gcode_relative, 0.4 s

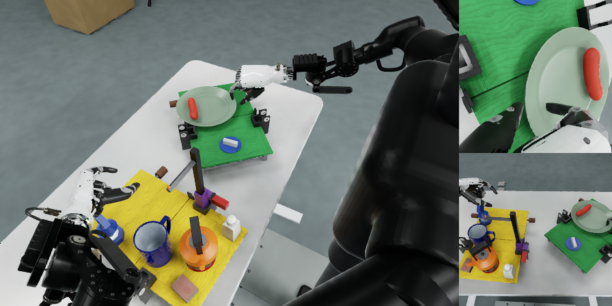R 481 -265 53, 40 40 -82, 75 37 55, 25, tips -17 119 199, -18 163 215, -29 117 165, -49 121 160, -70 124 156. L 487 196 180, -9 -90 -43, 100 -8 -3, 57, tips 19 92 206, 20 178 208, 30 114 157, 51 119 153, 72 124 149. Camera 112 398 697, 33 -55 -77, -86 -51 0

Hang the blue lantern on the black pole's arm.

T1 G91 G1 X0.4 Y-0.6 Z0.2 A-0.1 B0.1 C0.0 S22.1
T2 G91 G1 X18.6 Y57.3 Z-45.3 A11.9 B0.0 C2.3 S64.1
